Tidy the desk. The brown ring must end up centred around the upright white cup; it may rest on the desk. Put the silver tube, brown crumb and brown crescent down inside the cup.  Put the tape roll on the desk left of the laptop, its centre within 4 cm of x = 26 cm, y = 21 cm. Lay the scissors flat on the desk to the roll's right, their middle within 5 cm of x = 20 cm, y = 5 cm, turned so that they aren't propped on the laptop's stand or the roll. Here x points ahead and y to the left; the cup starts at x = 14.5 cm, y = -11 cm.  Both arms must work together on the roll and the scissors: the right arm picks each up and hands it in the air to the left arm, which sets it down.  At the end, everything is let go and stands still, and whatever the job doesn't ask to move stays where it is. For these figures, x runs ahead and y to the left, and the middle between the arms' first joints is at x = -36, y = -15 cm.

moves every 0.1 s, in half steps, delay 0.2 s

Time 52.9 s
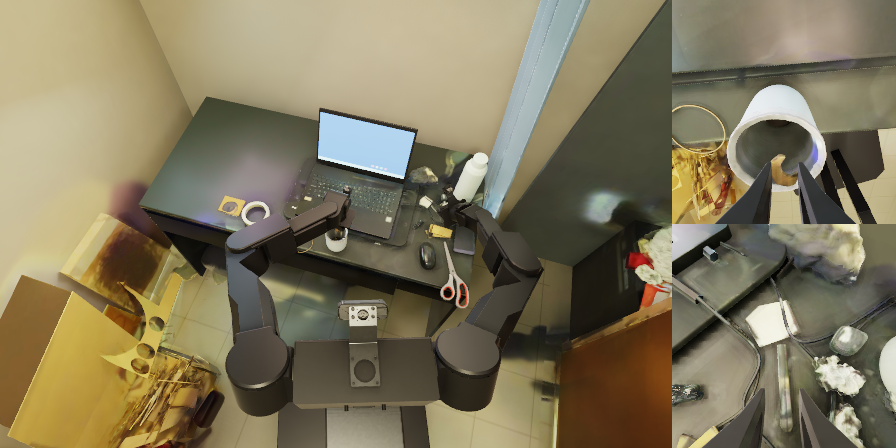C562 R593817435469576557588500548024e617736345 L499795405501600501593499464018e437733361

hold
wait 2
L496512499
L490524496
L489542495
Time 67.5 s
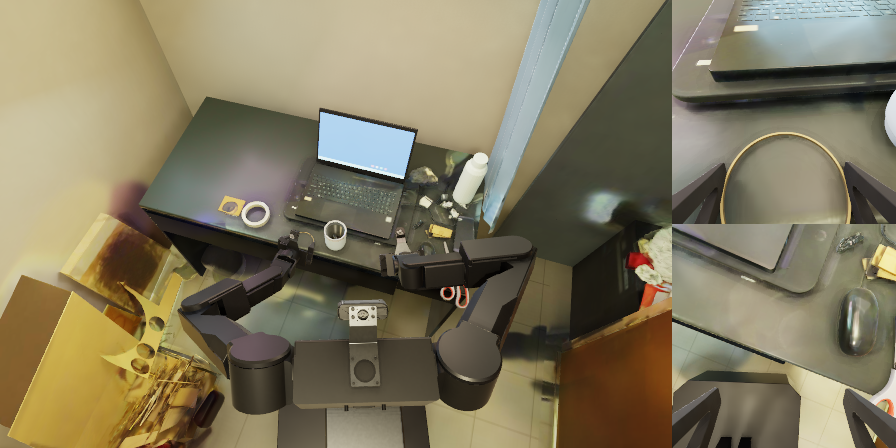C562 R553797365504593537600493506097e614729349 L468823409532546583593500464081e405757328

R607516428541514503500 L496510496
R620542405531514499500 L497510494
R601536414531508505500 L496508496
R607536431531508502500 L496510496
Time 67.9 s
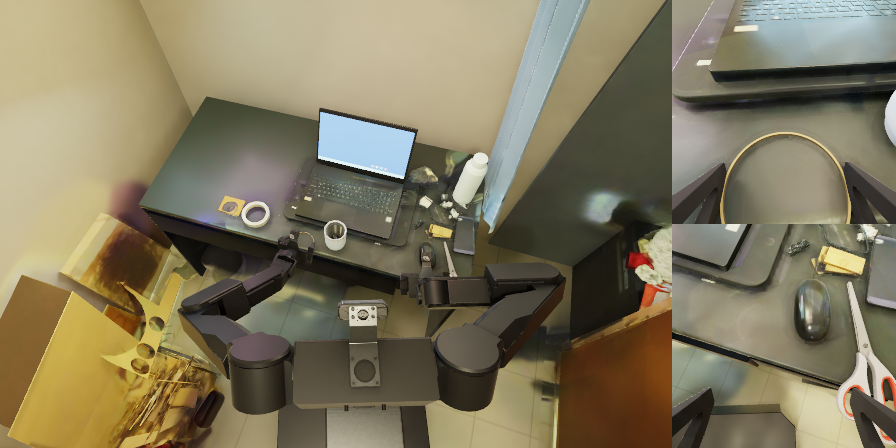C562 R569799357505574568600495497098e630734331 L468823409532546583593500464081e405757328

R620554426524510498500e566482381 L497508494
R607568447518508495500e541492410 L496508496
R600574467511510494500 L497508494
R561554517513506493500 L497508494
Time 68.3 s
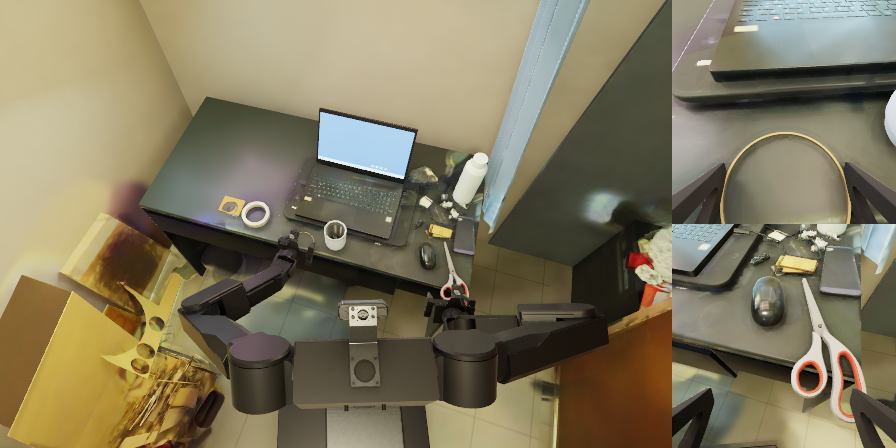C562 R588806344505558581600502492098e642734312 L468823409532546583593500464081e405757328

R533550529505502491500 L497508494
R509540531 L497508494
R498532531 L497508494
R501516523 L497508494
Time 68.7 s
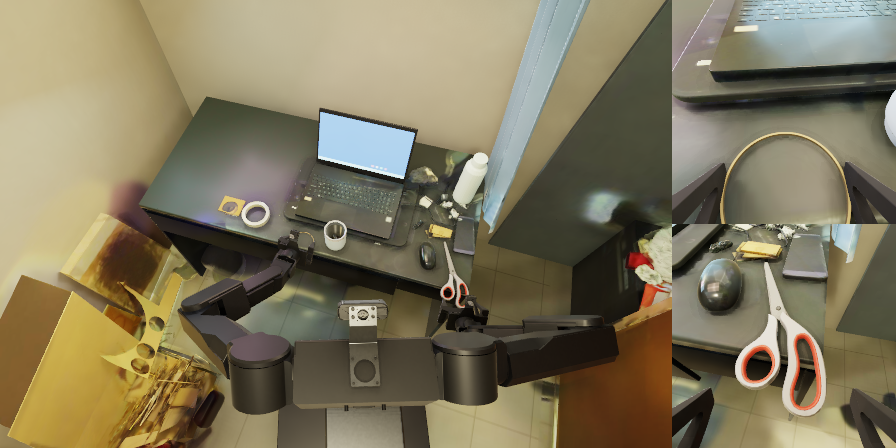C562 R596815348509554584599500490098e643735307 L468823409532546583593500464081e405757328

R500504517 L497508494
R498496514 L497508494
R496496513 L497508494
R496494513 L497508494
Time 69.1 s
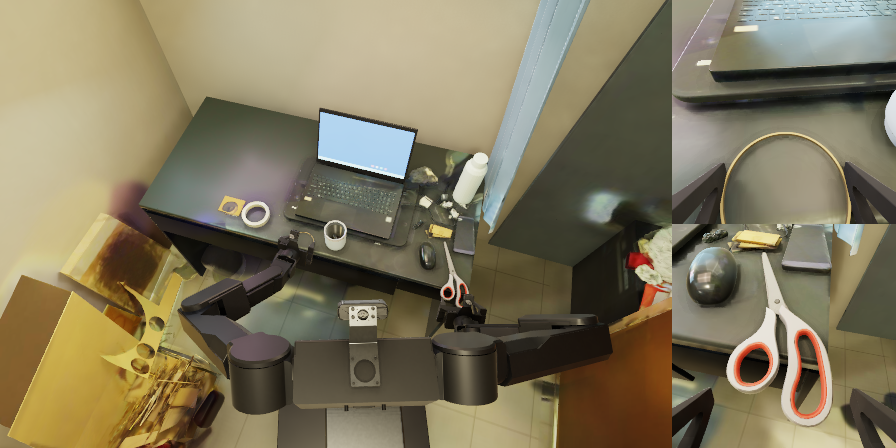C562 R597818349510554584599499489098e642737308 L468823409532546583593500464081e405757328

R496496513 L497508494
R496498507 L497508494
R497500503 L496508496
L497508494
L496508496
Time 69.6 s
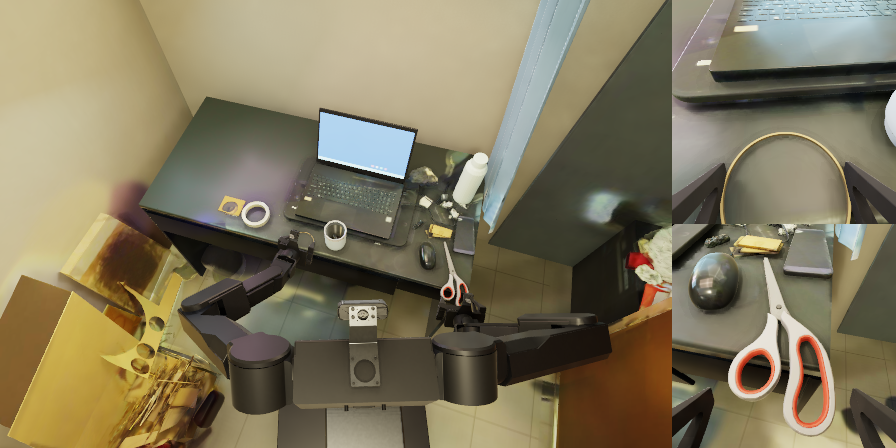C562 R596818350509553585599499490098e642737309 L468823409532546583593500464081e405757328

L497508494
L496508496
L497508494
L496496496
L497486494
L497466494
L499448499
L506416505506502497500
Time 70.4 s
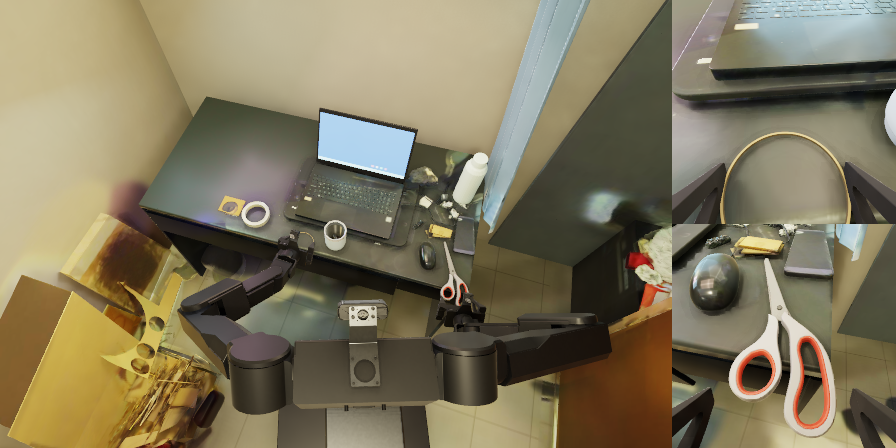C562 R596817350509552585600499490098e642737309 L467823408531549582594500465081e404756328

L516386515511502494500
L540350519518504490500
L557324527522504488500
L587320524527506487500e503486517
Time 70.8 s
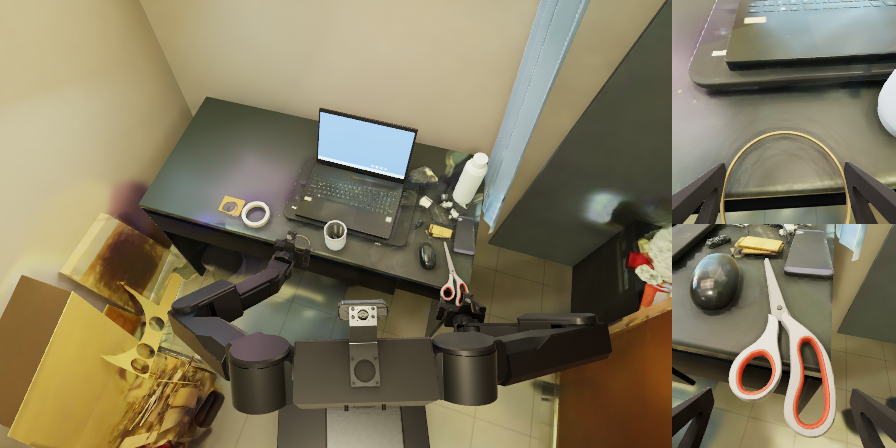C562 R596817350509552585600499490098e642737309 L465815404528552581594502467081e400753326

L605330523528506485500e523502528
L625366516522506482500
L642390510521510487500
L616426511519508488500
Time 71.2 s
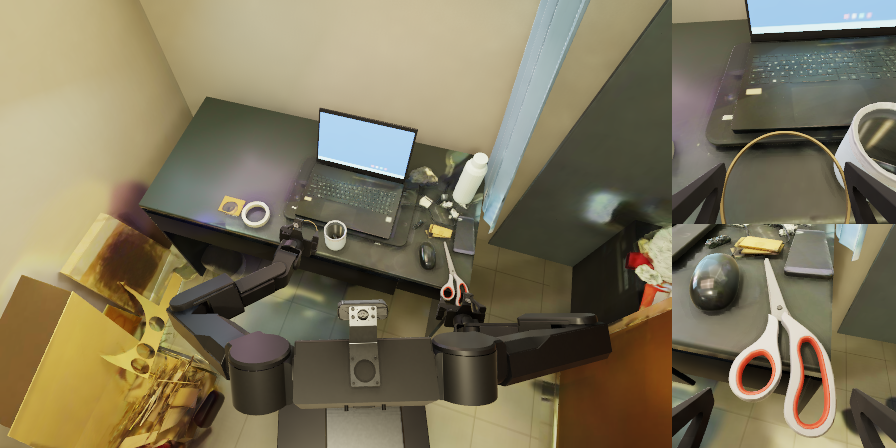C562 R596817350509552585600499490098e642737309 L478794407528543586595502468081e403752330

L588458509515506490500
L546488510511502494500
L523502514507500496500e521520498
L512506511
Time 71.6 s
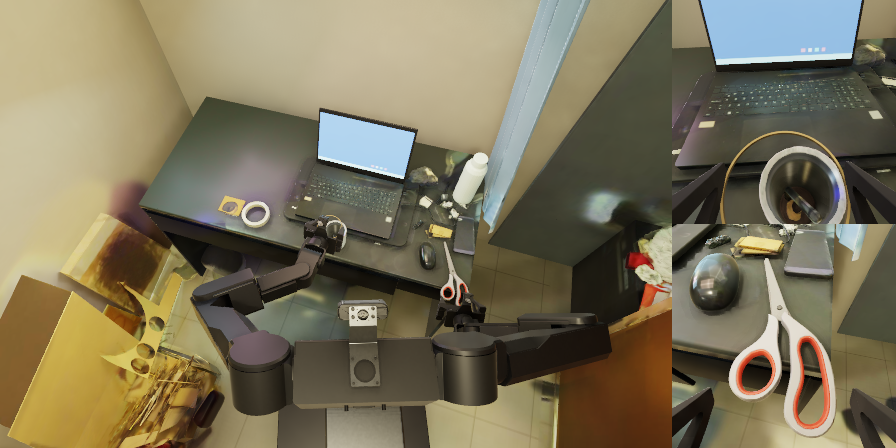C562 R596817350509552585600499490098e642737309 L495790407533536587594500465081e413757335

L512498514505500494500
L512474519510500495500
L506464520508498494500
L506464517508500494500
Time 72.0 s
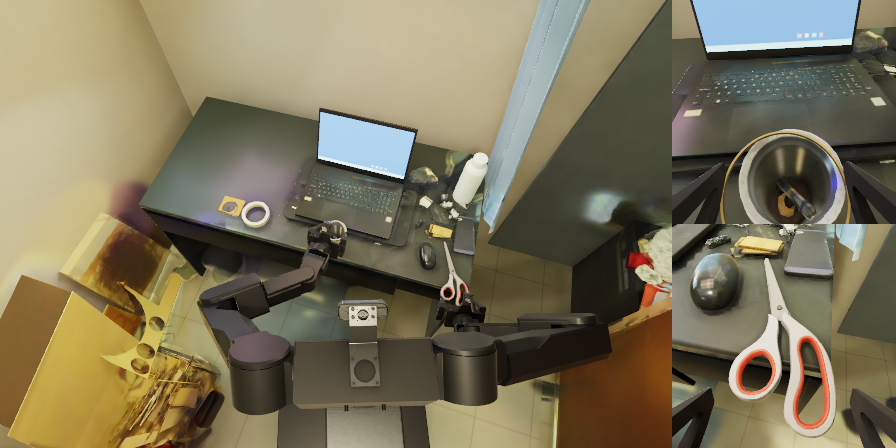C562 R596817350509552585600499490098e642737309 L496797406533537587593501464081e415761334

L506464517508500494500
L503464517507500496500
L505464515507500496500
L506466514507500496500
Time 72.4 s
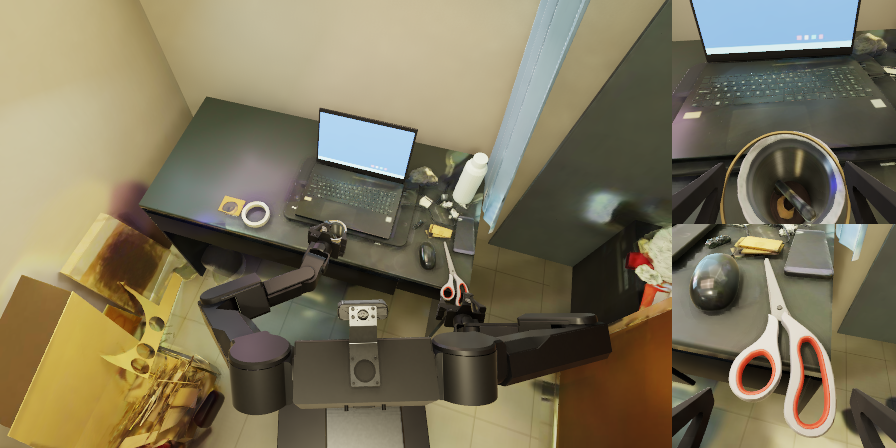C562 R596817350509552585600499490098e642737309 L496796407532537587594501465081e415761334

L507476507
L507480504
L507484504
L504488504
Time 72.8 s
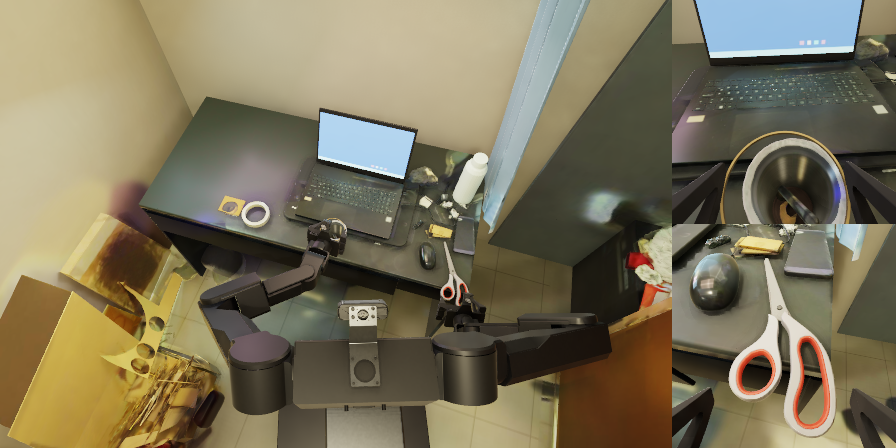C562 R596817350509552585600499490098e642737309 L496795408532536588594501465081e415761334

L501494501
hold
hold
hold
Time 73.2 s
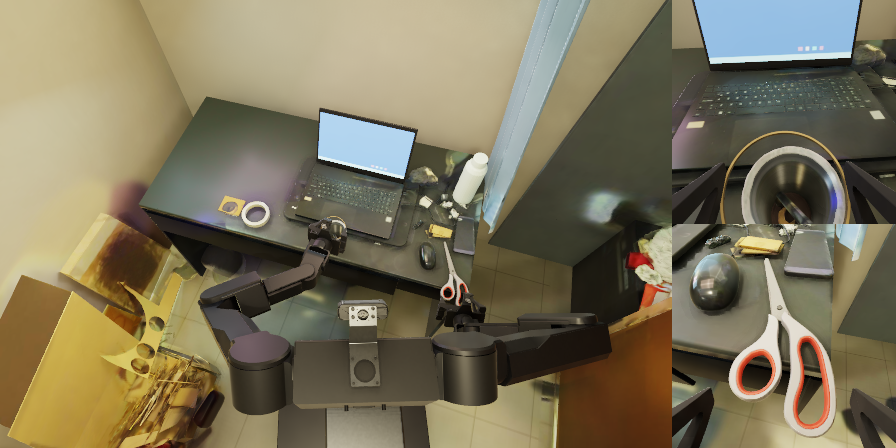C562 R596817350509552585600499490098e642737309 L496793408533534588594500465081e416761335

hold
L501506499
L506512497
L507518496
L504522496
L499522499
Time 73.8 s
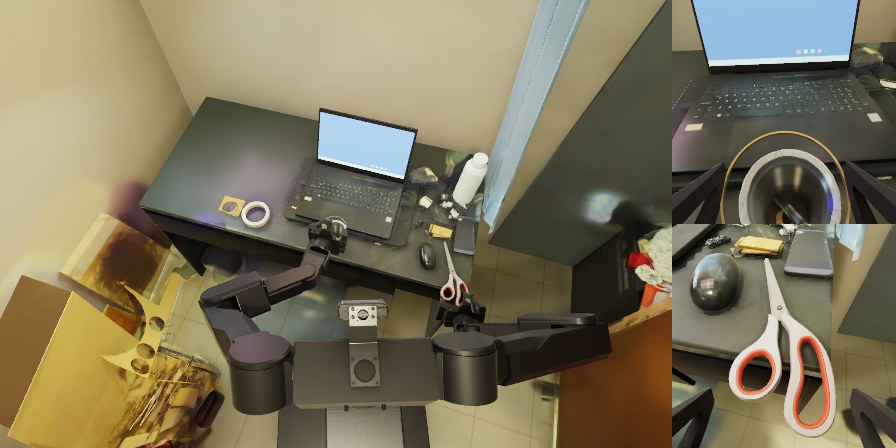C562 R596817350509552585600499490098e642737309 L498792408534533588593500464081e416761335

L494520497
L498518496
L498518496
L498518496
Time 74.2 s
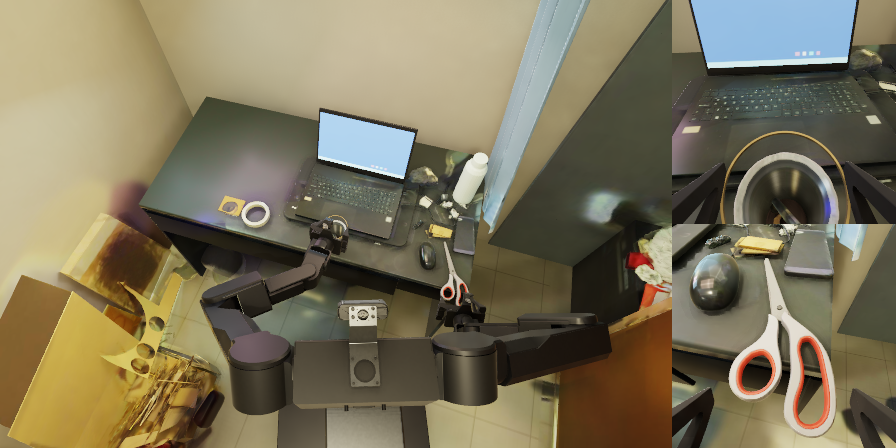C562 R596817350509552585600499490098e642737309 L498793409534532588593500464081e417761335

L496518496
L497514494
L500508497
L500504500
hold
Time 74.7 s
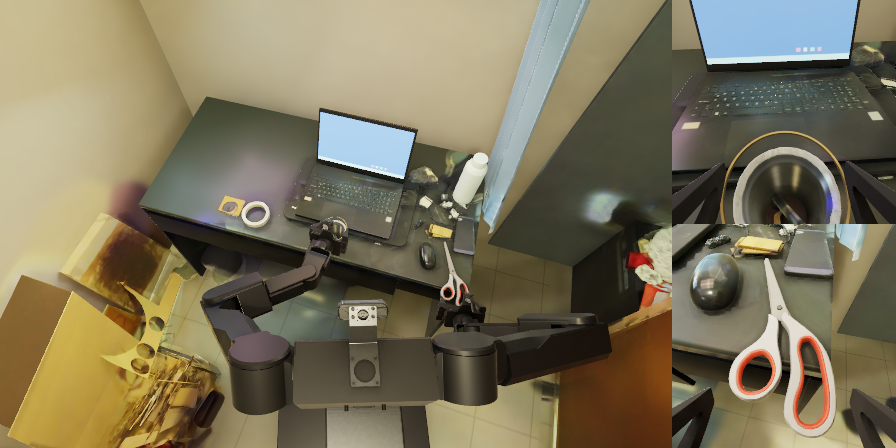C562 R596817350509552585600499490098e642737309 L498794408533533588594500465081e417762335

hold
hold
L500506497
L500510494
L500514494
